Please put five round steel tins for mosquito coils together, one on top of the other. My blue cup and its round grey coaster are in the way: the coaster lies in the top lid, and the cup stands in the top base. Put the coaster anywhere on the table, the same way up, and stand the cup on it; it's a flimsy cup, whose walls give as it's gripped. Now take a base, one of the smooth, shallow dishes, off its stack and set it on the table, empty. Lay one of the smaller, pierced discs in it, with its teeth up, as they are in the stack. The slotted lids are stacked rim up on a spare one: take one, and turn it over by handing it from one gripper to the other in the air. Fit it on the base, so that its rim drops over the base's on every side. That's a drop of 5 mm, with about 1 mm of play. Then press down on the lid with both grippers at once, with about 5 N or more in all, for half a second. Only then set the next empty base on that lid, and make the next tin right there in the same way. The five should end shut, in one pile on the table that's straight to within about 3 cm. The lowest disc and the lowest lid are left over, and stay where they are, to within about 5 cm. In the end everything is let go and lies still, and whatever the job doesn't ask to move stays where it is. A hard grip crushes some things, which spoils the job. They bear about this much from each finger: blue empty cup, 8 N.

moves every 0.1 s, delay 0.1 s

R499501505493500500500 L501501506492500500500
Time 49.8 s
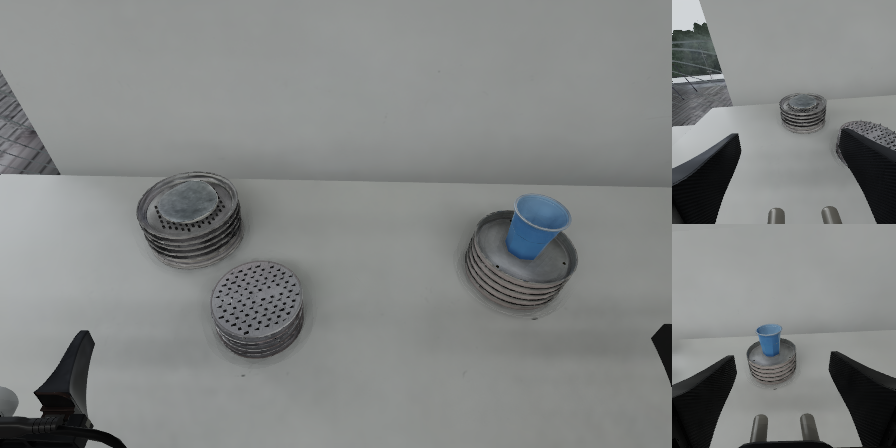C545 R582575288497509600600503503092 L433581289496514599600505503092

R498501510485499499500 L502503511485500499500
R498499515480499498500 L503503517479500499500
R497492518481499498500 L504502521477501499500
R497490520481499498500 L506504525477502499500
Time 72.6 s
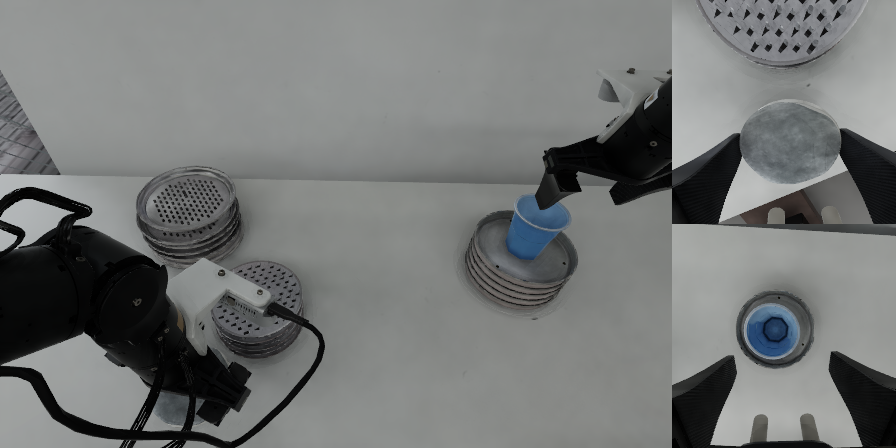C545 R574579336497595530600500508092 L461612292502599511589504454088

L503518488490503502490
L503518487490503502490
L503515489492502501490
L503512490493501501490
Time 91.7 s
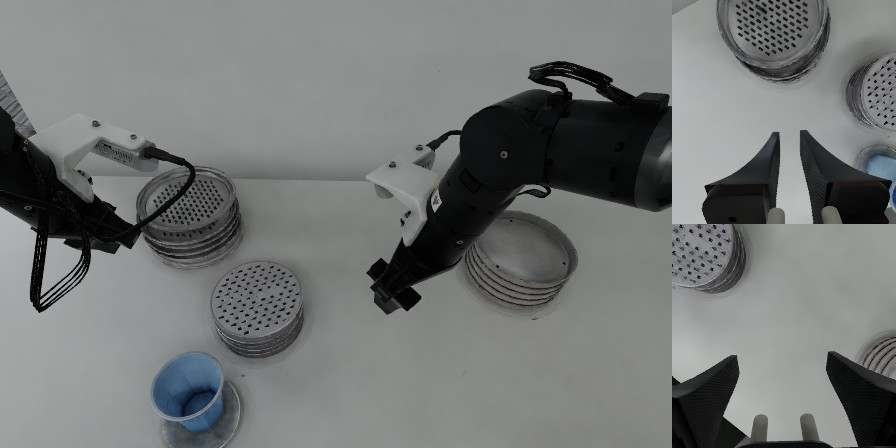C545 R523595317484597517570500571087 L433590326506595531592507462017

R539509514496509498500 L519504503496511499500
R531509509496507498500 L516503501497509499500
R531509508496507498500 L517503500497509499500
R533510509496508498500 L518503501496510499500
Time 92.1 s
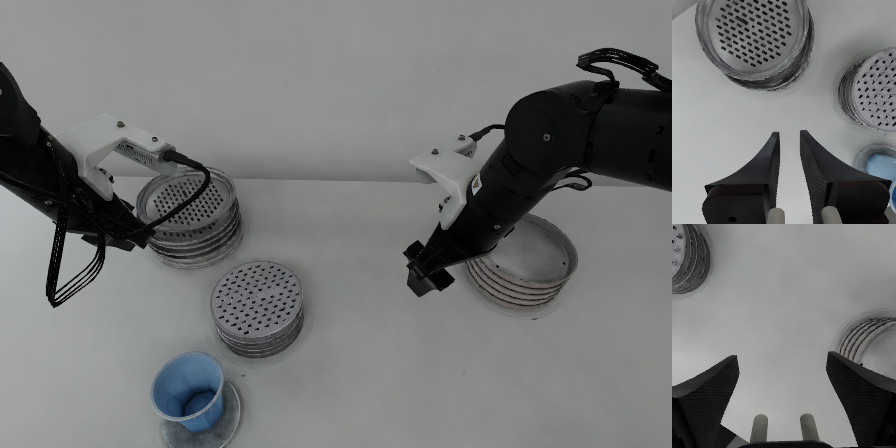C545 R535595323486597518578500563087 L437591328509595529588506452017

R539510512496510499500 L520503502496511499500
R530510508496508499500 L517502500496509499500
R530510509497508499500 L517502500497509499500
R532510510497508499500 L518502501497510499500
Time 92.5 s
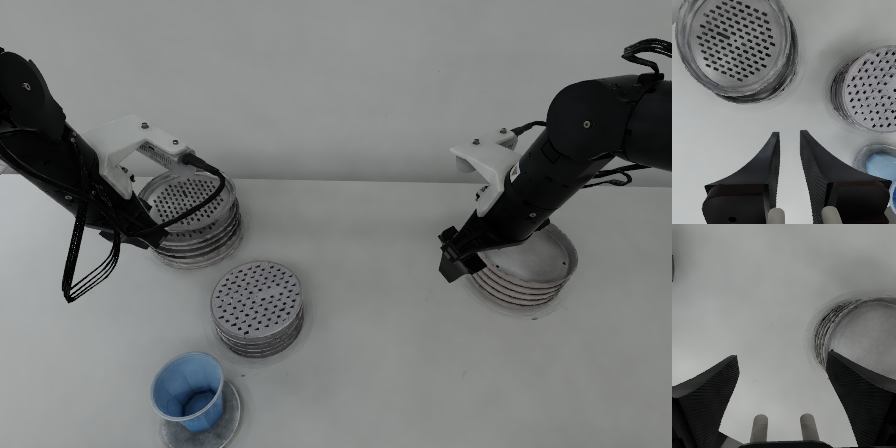C545 R545595327487597519583500555087 L441592330511596526583506445017

R539510513497510499500 L520503502496511499500
R530510509496507499500 L517502499496509498500
R529510509497507499500 L517501499496509498500
R531510511497508500500 L519501500497510498500
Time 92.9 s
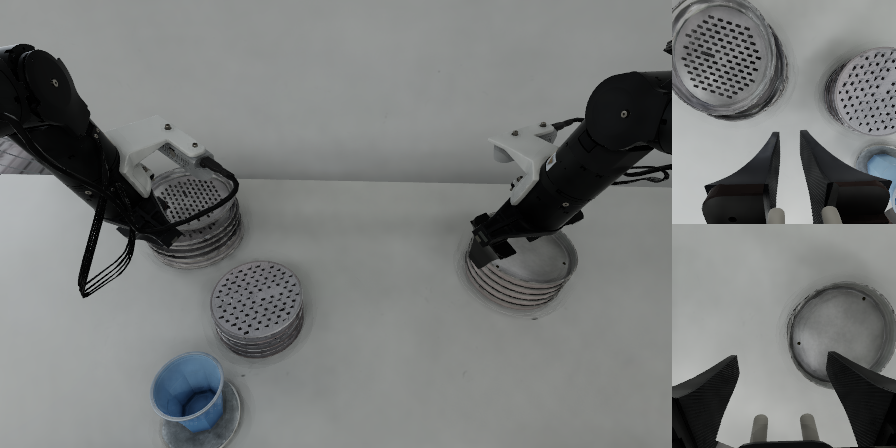C545 R558595332490597521589500546087 L445594333514596523576505436017

R537510514497510500500 L521501501497511499500
R529510511497507500500 L518500499497509499500
R528510512497507500500 L518500498497509499500
R531510514498507500500 L519500499497510498500
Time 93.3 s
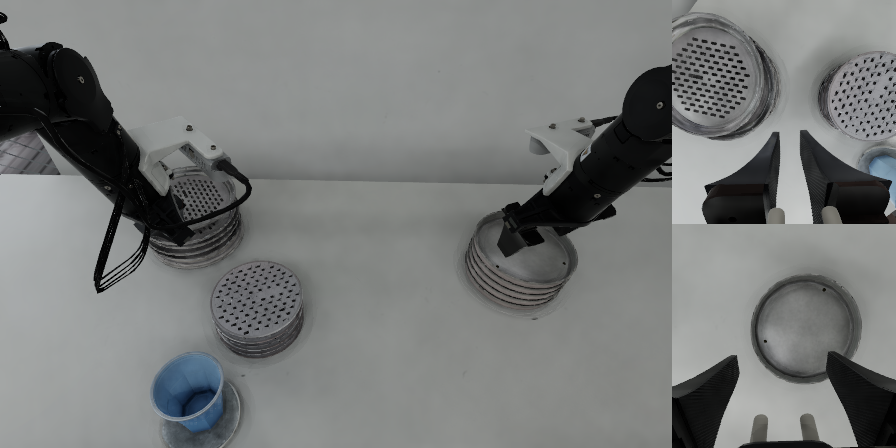C545 R567595335491597523593499538087 L449595335515596521570505429017

R535510516498508501500 L521500499497511498500
R528510513498507501500 L518500498497509498500
R523510511498505501500 L516499497497508498500
R519509509498504500500 L515498496497507498500
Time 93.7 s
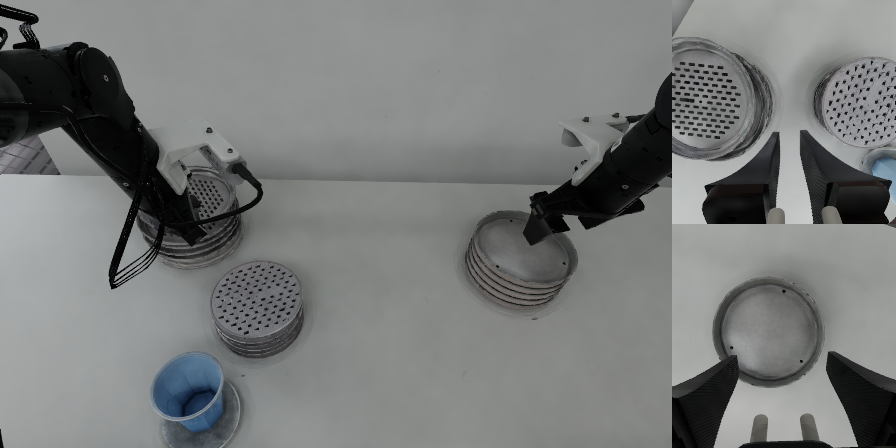C545 R578595340493597525596499529087 L453596337518597519563504423017

R518509509498504500500 L514497496498506498500
R515509508498504500500 L513497495498506498500
R513509506498503501500 L512496494498505499500
R510509505497502501500 L511496494497504499500
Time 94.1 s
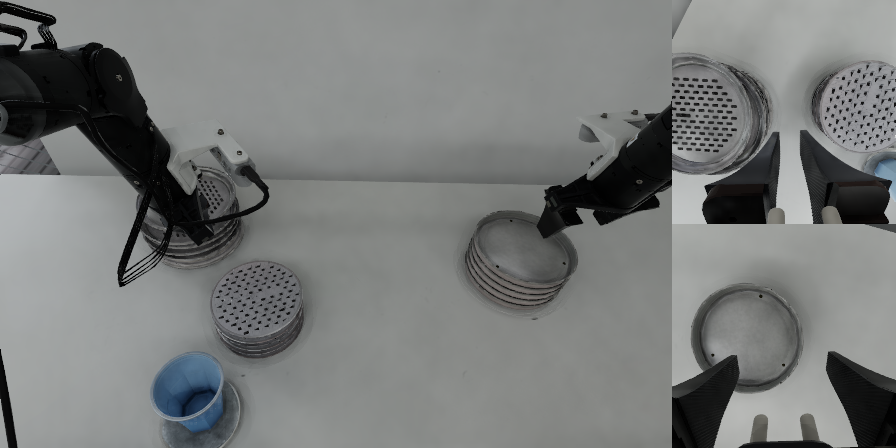C545 R584595342494596526597499524087 L456597338519597518559504419017

R509509505497501500500 L510496494497504498500
R507509504497501500500 L509496493497504498500
R506509503497501501500 L509496493498504498500
R507509502497501501500 L509495493498503498500
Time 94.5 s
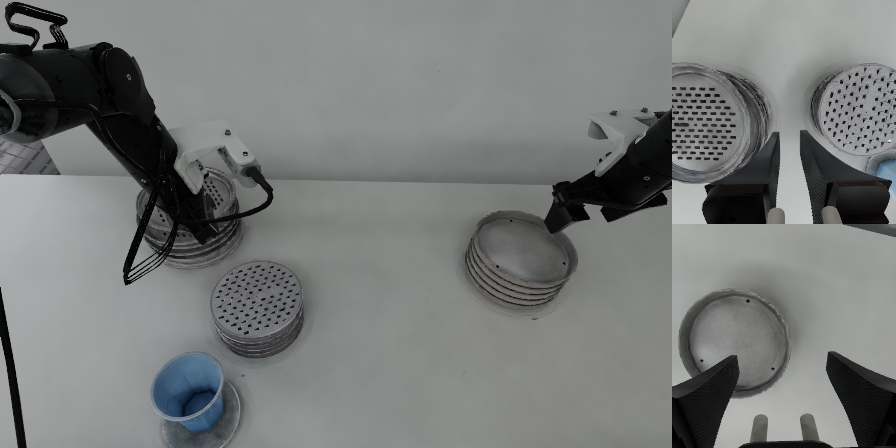C545 R586595344495596527597499523087 L457597339519597517556503418017

R505509501497501501500 L509494493498502498500
R502508500497501501500 L508494493498502498500
R499508500497500501500 L507494492498502498500
R498508500497500501500 L506494491498501499500
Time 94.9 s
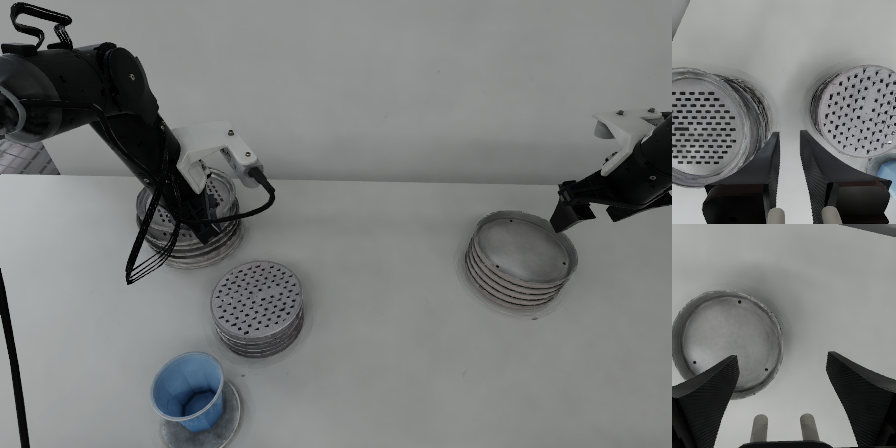C545 R588595344495596527598499522087 L458598339520597517555503417017

R498509500497500501500 L506495491497501499500
R498509500497500501500 L505495493
R498507499 L503494496
R498504499 L502495498
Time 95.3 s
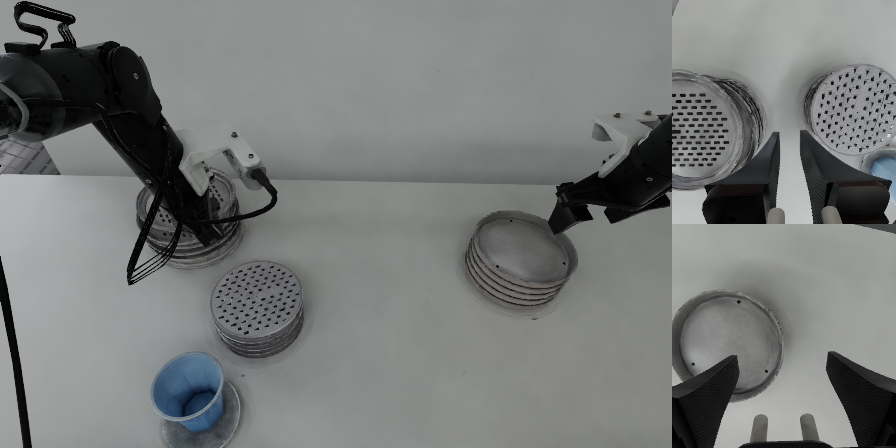C545 R588597345495597525598500521087 L459597337520597514554501416017

R499501499 L501497499
R499500498
R499501498
R499501498
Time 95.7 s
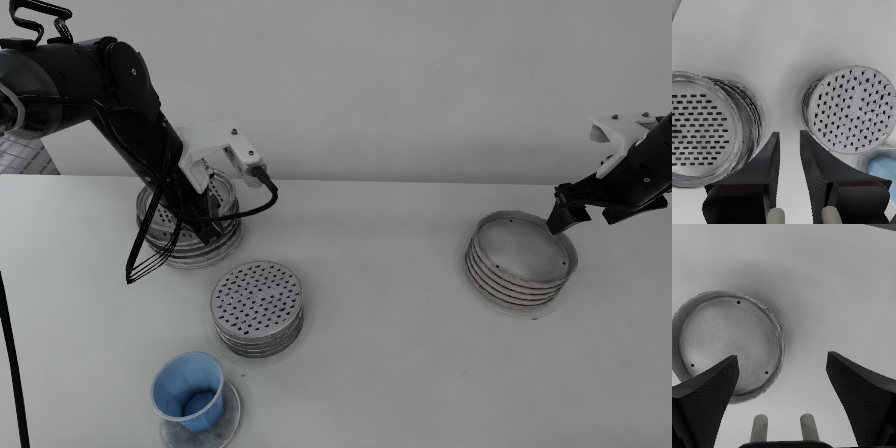C545 R588597345495597525598500521087 L459596337520597514554501416017

hold
hold
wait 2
R499508503500500500460
R499515505500500500460
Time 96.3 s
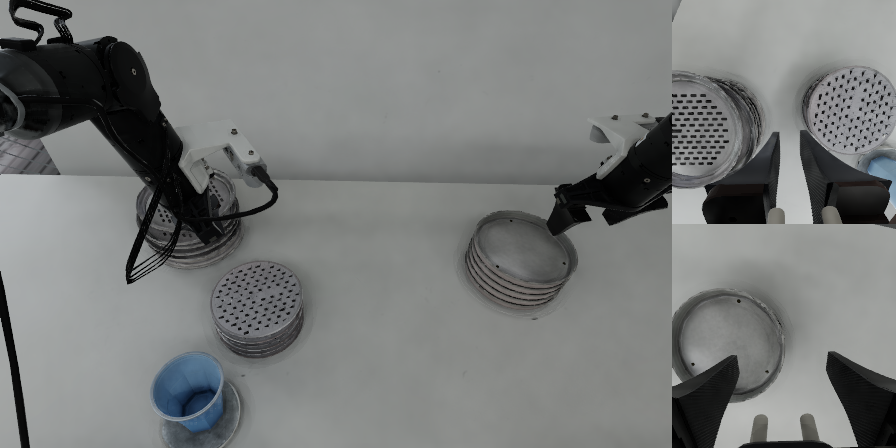C545 R588598345495597524598500521073 L459596337520597514554501416017

R499518508500500500460
R499518508501500500472
R499513507501500500484
R499510505501500500495
